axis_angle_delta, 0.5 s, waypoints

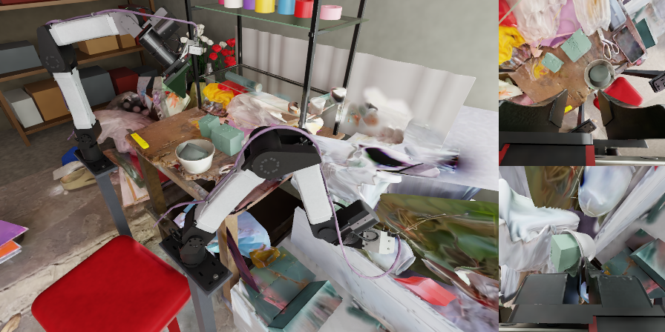R 406 -540 191, 78 -10 -61, -60 -37 -71, 6. L 288 74 503, 49 -37 -79, -61 -79 -1, 63. Camera -214 -718 881, 57 55 -61, 70 -72 0

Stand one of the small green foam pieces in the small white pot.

right position: 0.1 0.9 -3.7; rotation: 0.42 0.90 -0.11 7.4; gripper: 0.0
left gripper: 6.2
